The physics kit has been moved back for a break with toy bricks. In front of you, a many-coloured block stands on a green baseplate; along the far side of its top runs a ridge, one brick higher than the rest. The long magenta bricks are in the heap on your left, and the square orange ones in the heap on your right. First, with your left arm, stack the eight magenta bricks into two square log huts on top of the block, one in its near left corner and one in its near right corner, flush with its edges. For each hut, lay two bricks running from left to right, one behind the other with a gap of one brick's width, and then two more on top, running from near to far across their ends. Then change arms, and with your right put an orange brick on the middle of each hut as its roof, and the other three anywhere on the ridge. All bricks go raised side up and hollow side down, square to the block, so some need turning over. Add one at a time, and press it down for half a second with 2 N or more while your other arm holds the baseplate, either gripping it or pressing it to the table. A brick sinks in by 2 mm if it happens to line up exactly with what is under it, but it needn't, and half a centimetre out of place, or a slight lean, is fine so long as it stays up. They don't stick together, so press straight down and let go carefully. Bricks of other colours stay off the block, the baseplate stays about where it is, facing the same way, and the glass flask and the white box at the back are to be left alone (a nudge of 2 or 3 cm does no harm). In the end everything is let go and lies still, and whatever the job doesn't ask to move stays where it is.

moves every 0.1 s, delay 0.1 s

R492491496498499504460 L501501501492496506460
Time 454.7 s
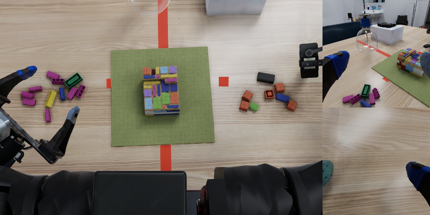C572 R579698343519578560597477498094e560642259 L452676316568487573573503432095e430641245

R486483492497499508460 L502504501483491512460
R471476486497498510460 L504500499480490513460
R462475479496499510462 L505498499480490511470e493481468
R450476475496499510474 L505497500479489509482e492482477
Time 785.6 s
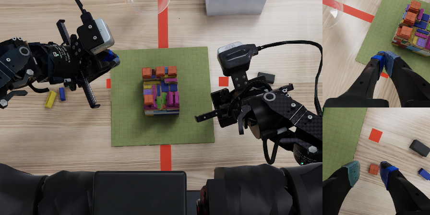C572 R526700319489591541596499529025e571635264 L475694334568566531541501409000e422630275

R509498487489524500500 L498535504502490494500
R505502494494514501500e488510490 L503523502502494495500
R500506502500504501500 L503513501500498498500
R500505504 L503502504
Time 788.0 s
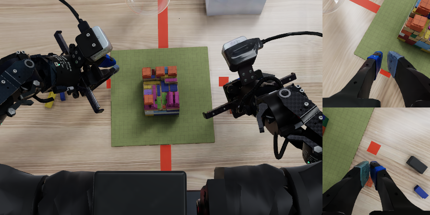C572 R525700325473584548589502546000e571635261 L474697333564570533546499411016e423632275

R505505523512478505500 L523461486494516520500
R504507521510477507500 L528473478494516521500e509490525
R506509520509478507500 L532482476495516522500e520496528
R505511520509478508500 L536494471495517522500
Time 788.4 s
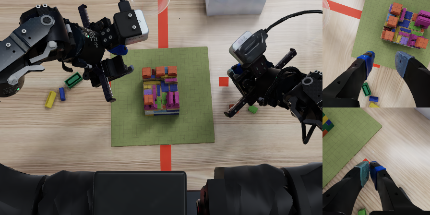C572 R525702333448571548569501573000e570634267 L482684328544589514528501404028e423627283

R503513519508478509500 L535500472496516522500
R506510512503488504500 L528508476498516523500
R506506506500496500500 L523513481499515523500e550512515
R504503501 L510515490499508514500e532512503
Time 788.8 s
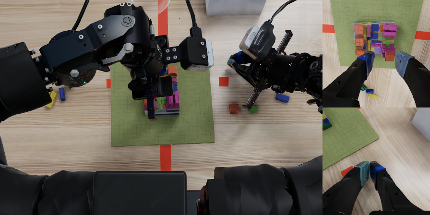C572 R526705339431561540551500586000e564635278 L495684318516599502506501400028e437629293

L504514495499503504500
L496509500
Re502497504 L498504500
Re502497504 L499502499
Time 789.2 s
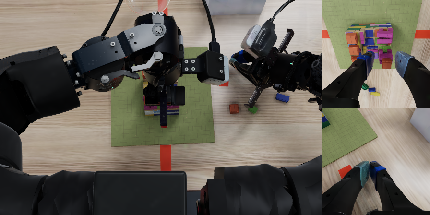C572 R526705339431561540550500586000e563635279 L497688317508600500501500400028e444632294

L499502499
R503499502 L499502499
R502499501 L499502499
L499502499
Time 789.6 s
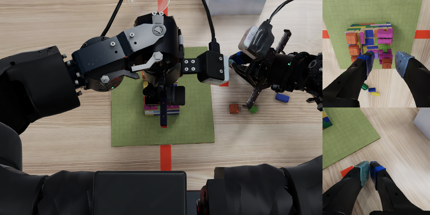C572 R525705339431561539550500587000e564635280 L497688317508600500501500400028e444632294

hold
hold
hold
hold
